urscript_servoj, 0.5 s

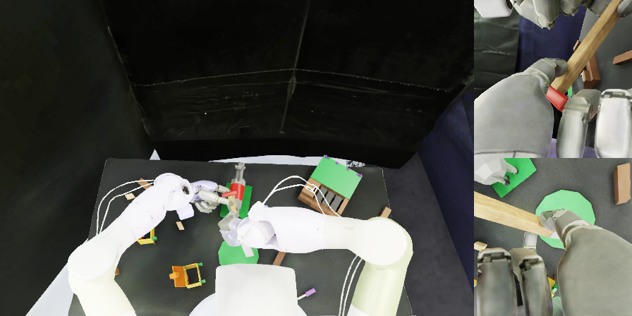R joints 120 -20 -39 107 -133 10 17, 398 10 177, 47 -21 -85, -2 -97 23, 14, tips -37 -92 191, -35 -111 191, -18 -81 94, 4 -77 91, 19 -89 78. L joints 91 -39 -17 74 -3 33 -17, 477 34 223, -48 -86 -14, 53 -16 -83, 13, tips -39 90 190, -38 112 191, -19 77 97, 5 76 97, 19 85 80. Camera 75 38 1285, 47 -2 -88, -2 -100 1
servoj([2.0980, -0.3568, -0.6743, 1.8705, -2.3210, 0.1669, 0.2981]) # right
rq_move(216) # right
set_thumb([-0.037, -0.092, 0.191]) # right
set_index([-0.035, -0.111, 0.191]) # right
set_middle([-0.018, -0.081, 0.094]) # right
set_ring([0.004, -0.077, 0.091]) # right
set_little([0.019, -0.089, 0.078]) # right
servoj([1.5821, -0.6732, -0.2921, 1.2843, -0.0442, 0.5788, -0.3051]) # left
rq_move(219) # left
set_thumb([-0.039, 0.090, 0.190]) # left
set_index([-0.038, 0.112, 0.191]) # left
set_middle([-0.019, 0.077, 0.097]) # left
set_ring([0.005, 0.076, 0.097]) # left
set_little([0.019, 0.085, 0.080]) # left

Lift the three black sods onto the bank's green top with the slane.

servoj([2.0981, -0.3557, -0.6743, 1.8688, -2.3209, 0.1662, 0.2984]) # right
rq_move(159) # right
set_thumb([-0.042, -0.082, 0.196]) # right
set_index([-0.038, -0.120, 0.194]) # right
rq_move(255) # left
